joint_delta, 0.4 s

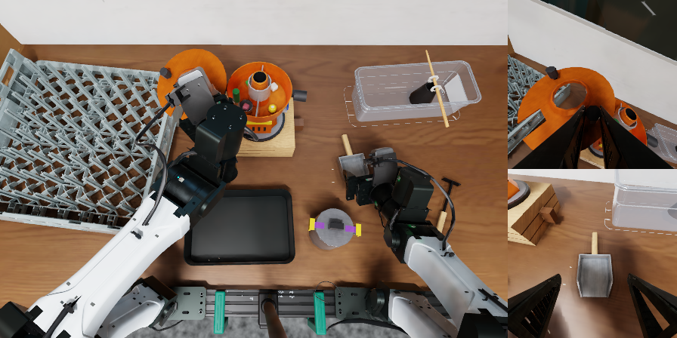R joints -2 70 17 14 -12 -9, 313 -236 69, 77 16 -62, 20 -98 0, 89. L joints -35 76 59 -4 -42 -34, 392 124 297, 95 17 -27, 25 -92 30, 17. Camera 64 35 789, 33 1 -94, 1 -100 0

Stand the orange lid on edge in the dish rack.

R500500500500500500501 L577397380571504430483
